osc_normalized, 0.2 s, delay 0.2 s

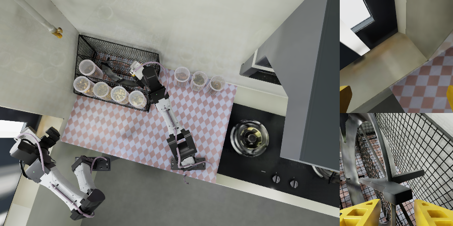R 495 -16 179, 65 58 -49, 71 -68 15, 32. L 157 441 203, 50 49 -71, 64 -76 -7, 94. Camera 149 -195 1113, 13 2 -99, -1 -100 -2

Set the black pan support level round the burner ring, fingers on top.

[-0.002, -0.001, 0.000, 0.000, 0.000, 0.000, 0.40, 0.000, 0.000, 0.000, 0.000, 0.000, 0.000, -1.00]
